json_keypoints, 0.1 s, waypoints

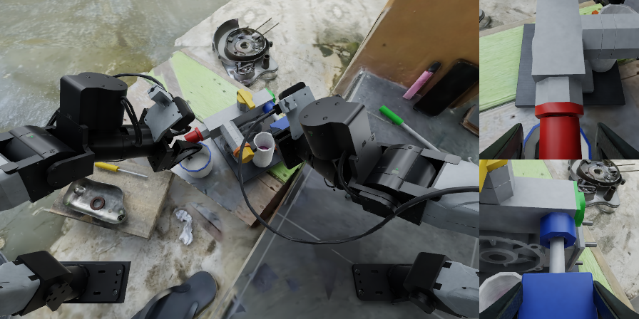R 299 -94 291, 75 32 -59, 49 -86 15, 46. L 277 101 281, 40 -67 -63, -86 -51 0, 50. Camera 54 0 692, 39 0 -92, 0 -100 0
{"right": {"points": [209.9, -131.4, 362.0, 283.4, -65.3, 286.4, 315.2, -121.7, 296.5]}, "left": {"points": [229.2, 181.4, 356.8, 246.8, 83.4, 281.2, 306.8, 119.1, 281.2]}}

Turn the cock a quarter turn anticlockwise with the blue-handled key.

{"right": {"points": [214.4, -129.0, 361.7, 298.1, -80.3, 290.0, 307.8, -97.7, 292.4]}, "left": {"points": [229.6, 182.0, 357.5, 247.1, 83.8, 282.3, 306.8, 119.7, 281.7]}}
